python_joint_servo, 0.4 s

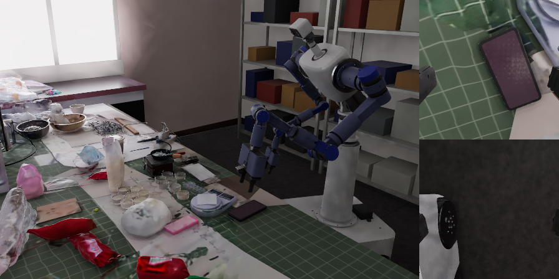R joints -96 78 100 -103 20 46 -8, 269 -432 -268, 24 -2 -97, -2 -100 2, 82. L joints -6 76 -79 -67 -18 109 -11, 724 561 155, 20 2 -98, 11 -99 0, 82. Base. Head 0 41. Camera 1123 1863 839, -18 -92 -34, -98 19 0
right.servo_j([-1.668, 1.358, 1.753, -1.799, 0.342, 0.804, -0.143])
right.gripper.move(0.082)
left.servo_j([-0.097, 1.326, -1.374, -1.166, -0.308, 1.898, -0.184])
left.gripper.move(0.082)
base.move(0.000, 0.000, 0.000)
head.move(0.000, 0.709)

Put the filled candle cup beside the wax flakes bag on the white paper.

right.gripper.move(0.081)
left.gripper.move(0.081)
base.move(0.019, 0.005, -0.028)
